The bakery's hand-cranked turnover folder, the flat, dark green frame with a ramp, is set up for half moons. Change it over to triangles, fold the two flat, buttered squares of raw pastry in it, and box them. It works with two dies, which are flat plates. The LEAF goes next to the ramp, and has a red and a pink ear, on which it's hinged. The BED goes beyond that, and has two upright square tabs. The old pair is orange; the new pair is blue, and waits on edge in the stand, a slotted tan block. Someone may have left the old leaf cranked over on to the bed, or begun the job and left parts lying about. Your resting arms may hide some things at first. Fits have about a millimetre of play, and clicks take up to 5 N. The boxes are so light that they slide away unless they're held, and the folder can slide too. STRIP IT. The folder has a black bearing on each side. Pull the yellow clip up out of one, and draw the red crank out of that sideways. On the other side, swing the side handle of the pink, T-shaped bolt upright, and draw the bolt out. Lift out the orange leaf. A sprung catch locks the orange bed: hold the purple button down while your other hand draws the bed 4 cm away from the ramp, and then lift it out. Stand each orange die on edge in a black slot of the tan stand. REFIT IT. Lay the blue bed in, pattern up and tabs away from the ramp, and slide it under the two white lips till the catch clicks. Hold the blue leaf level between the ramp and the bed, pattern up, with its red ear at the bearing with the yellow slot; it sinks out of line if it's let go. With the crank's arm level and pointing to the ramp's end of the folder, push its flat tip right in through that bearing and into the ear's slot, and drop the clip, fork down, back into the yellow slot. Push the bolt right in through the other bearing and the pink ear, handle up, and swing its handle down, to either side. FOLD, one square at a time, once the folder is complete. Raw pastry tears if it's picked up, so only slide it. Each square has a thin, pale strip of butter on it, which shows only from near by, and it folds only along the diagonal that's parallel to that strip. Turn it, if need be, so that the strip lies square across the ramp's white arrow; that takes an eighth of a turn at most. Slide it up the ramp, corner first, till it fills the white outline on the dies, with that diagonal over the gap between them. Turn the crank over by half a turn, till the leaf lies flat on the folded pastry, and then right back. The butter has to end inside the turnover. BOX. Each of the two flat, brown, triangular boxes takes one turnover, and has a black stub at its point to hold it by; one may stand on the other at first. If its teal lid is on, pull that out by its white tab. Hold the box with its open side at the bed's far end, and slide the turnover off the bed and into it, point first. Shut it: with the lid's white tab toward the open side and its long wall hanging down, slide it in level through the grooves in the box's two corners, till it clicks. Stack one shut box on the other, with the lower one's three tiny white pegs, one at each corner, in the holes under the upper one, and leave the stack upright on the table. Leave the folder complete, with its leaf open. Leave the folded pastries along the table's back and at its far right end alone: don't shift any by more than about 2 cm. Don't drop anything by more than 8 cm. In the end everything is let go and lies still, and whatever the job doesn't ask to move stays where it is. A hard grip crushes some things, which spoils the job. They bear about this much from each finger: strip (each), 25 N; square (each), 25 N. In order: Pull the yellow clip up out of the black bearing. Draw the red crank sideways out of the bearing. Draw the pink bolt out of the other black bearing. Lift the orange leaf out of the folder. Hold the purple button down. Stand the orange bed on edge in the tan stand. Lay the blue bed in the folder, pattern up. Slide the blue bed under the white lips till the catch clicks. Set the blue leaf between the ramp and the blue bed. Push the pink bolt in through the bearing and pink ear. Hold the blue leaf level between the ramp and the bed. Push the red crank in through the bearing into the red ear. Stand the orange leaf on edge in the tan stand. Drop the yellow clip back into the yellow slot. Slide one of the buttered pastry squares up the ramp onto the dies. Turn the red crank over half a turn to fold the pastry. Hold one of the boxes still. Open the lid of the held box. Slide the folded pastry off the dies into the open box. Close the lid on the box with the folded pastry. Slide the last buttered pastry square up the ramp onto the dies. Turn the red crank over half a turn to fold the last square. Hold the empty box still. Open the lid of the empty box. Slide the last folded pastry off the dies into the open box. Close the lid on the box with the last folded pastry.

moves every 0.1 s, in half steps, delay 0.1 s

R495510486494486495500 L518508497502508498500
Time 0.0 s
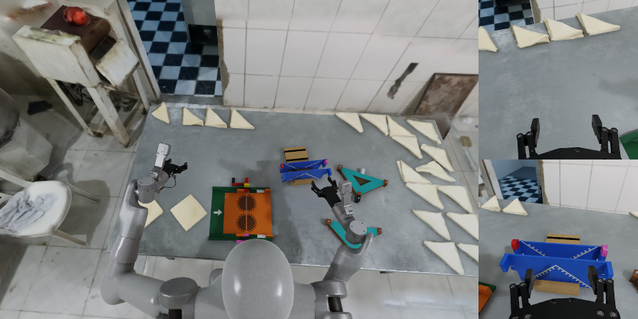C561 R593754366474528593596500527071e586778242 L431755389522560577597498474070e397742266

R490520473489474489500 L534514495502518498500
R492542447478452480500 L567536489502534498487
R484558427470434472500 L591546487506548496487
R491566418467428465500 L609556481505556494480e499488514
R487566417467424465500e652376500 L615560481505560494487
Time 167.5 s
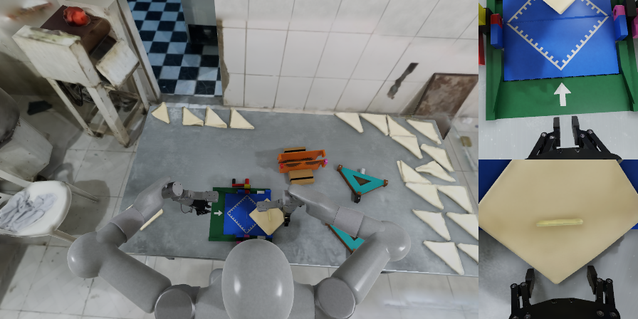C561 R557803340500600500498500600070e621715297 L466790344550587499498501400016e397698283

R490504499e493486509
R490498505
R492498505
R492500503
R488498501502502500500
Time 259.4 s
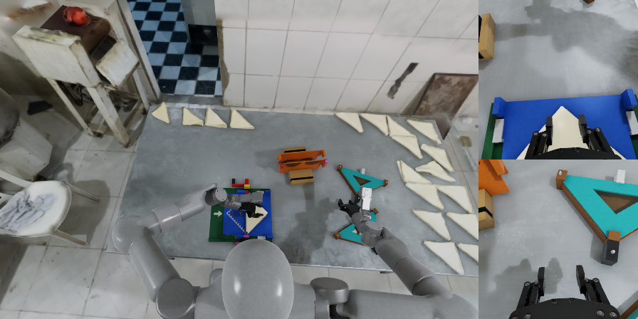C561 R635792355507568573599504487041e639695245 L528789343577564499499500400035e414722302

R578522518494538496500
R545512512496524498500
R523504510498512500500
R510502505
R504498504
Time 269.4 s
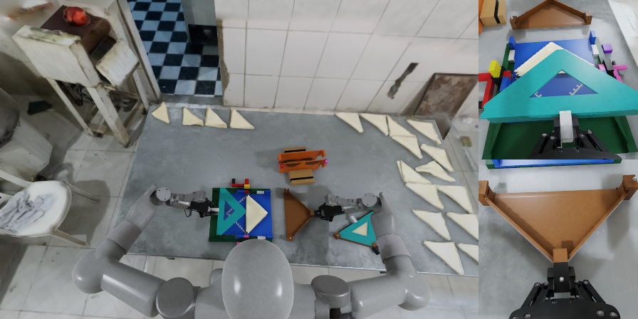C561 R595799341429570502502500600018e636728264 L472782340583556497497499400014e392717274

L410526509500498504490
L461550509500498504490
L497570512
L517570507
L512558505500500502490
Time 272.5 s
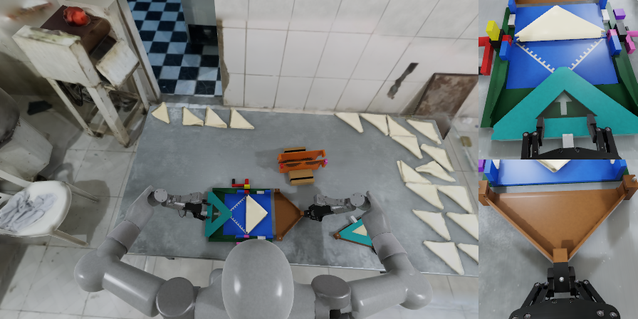C561 R583800341429570501502500600018e636727264 L469793343575566500500500400062e393719277

L654496495501502514500
L634506491499502512500
L612508493499504510500
L570508496500502506500
Re502486504 L544502496
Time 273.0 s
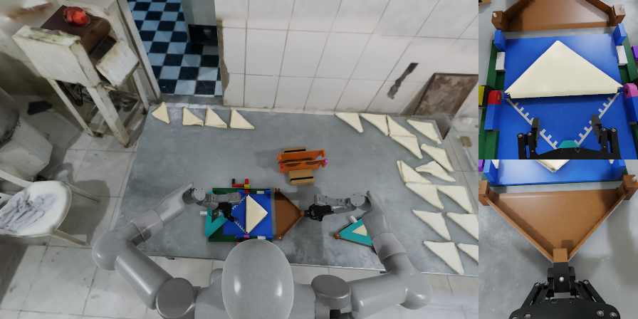C561 R584800342429570502502500600018e636726264 L501794343567574499499500400069e402720290

Re502486504 L516502499
R502496504 L506502498
L500502498
R500504496
hold
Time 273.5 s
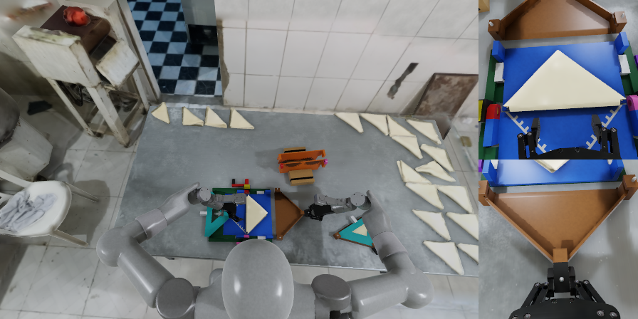C561 R584799342429570502502500600018e636725265 L504794343567574500499501400069e404721293

hold
hold
hold
hold
R492504499502500502490 L502510500499500518500
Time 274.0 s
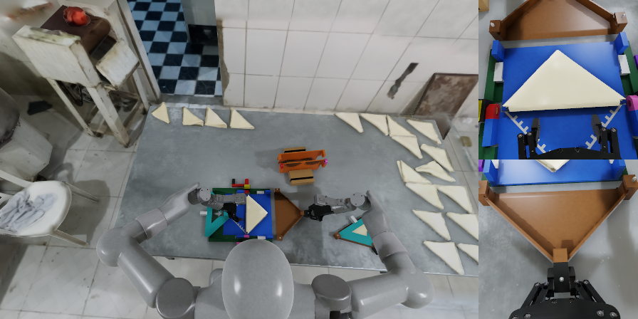C561 R583800342429570502502500600018e636725265 L504794343567574499499500400069e405721294

R484508499502500504490 L504520500501500534500
R484508495 L514520501503504542500
R486508497500498504490 L512524501502504546500
R488506497 L510516503503504532500
R488506497 L506508505503502518500
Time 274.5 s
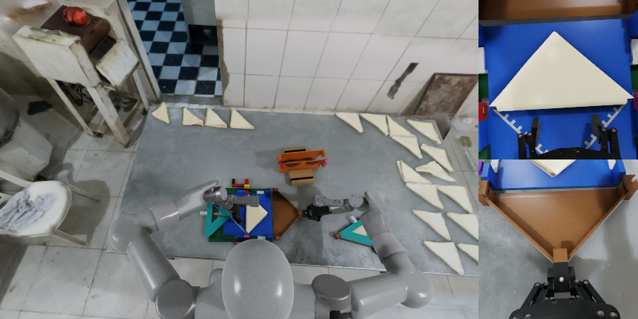C561 R581800342427569503502498600018e636726265 L506800342541591498498499400069e413718303

R492502499 L504508506501500510500
R496502498 L510508505
L510508505
Re500490506 L510506503
Re501488508 L516504501
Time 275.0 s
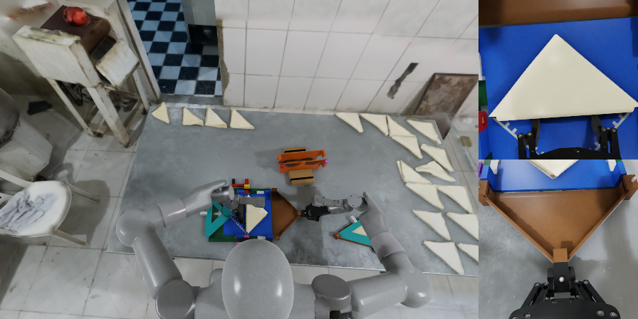C561 R580801342427568503502498600018e636726265 L508802343535593499498499400069e419717307

L522502500
R500496502 L530500500
L534500501
R500500498 L542500501
R498496498 L544500500
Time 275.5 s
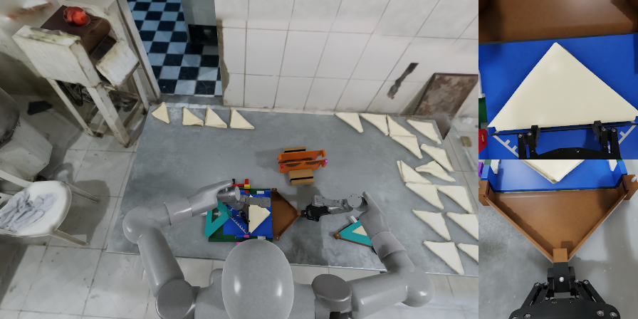C561 R580801342427568502502498600018e636725266 L514802342535594499498499400069e424719309

R498496500 L546500500
L546500500
L548498500
L546500500
L546500500
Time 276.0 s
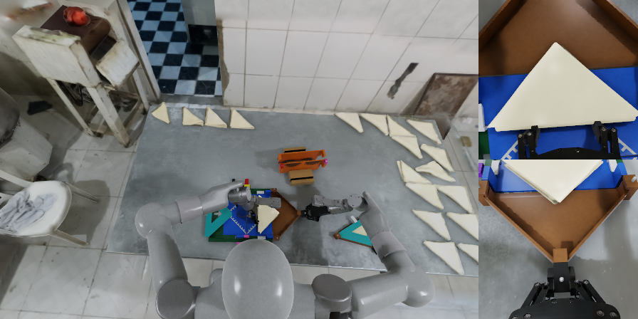C561 R580800342427568502502498600018e636724266 L526802342535594499498499400069e433721313

L546500500
Re500488506 L548500498
Re500488506 L544500500
R502496502 L542500501
L540500499
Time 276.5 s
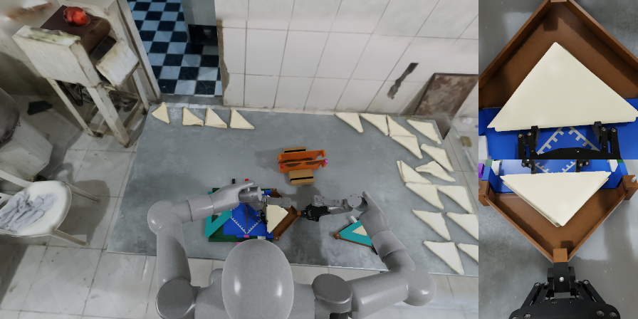C561 R580800342427568502502498600018e636723267 L536802342535594499498499400069e442723315

L536500499e535490507
L536500499e535488507
L534500499
L530500498
L514500501
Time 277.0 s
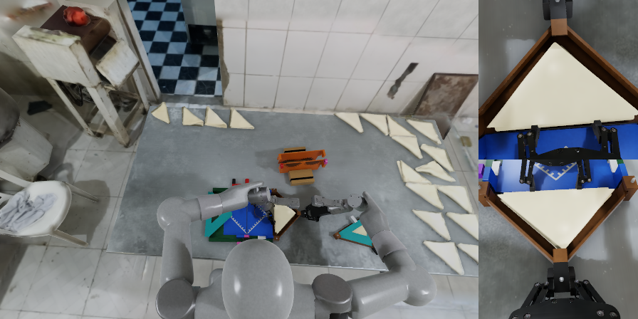C561 R580800342427568502502499600018e636723267 L545802342535594499498499400069e449722317

L504500502
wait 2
L496494502
L492490503
L486474501502500494500
L482462501501500488500
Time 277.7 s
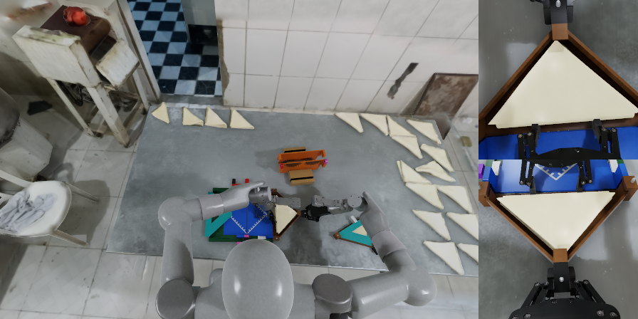C561 R580800342427568502502499600018e636723267 L545801342536593499498499400069e449722317

R510500499 L474464504501500488494
R520500498498500502490 L470470504501500490494
R528502498 L448470502501500490468e435476485
R530502498498502500490 L428468502501500490471e418472477
R534500497 L392478507501500490480
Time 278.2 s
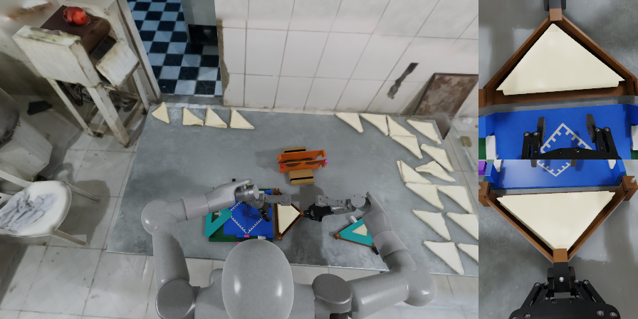C561 R583800342426567502502499600018e637723266 L536793342545589499498499400048e434719313

R542498497 L372484504501500488495
R546498498 L356494508501498490500
R548496498 L356498506501500490500
R538496501 L356502504499500488500
R528496502 L358502504499498488500
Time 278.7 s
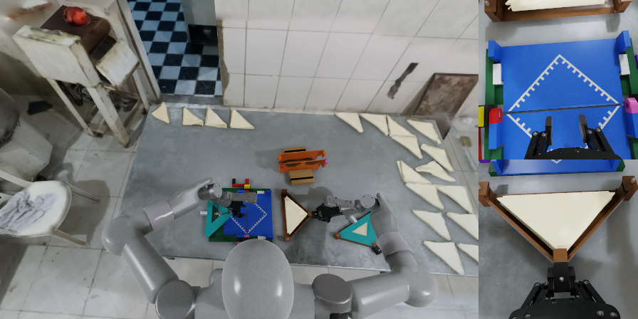C561 R593800340426568502502500600018e637722266 L504791343555584498497500400036e408714298

R514496501 L356502506501496490500
R504498502e500488506 L354502506501498490500
Re501488508 L356508506499498490500e458510429
R504496504 L360516505499496488500e471516440
R502496504 L386524505499496488500
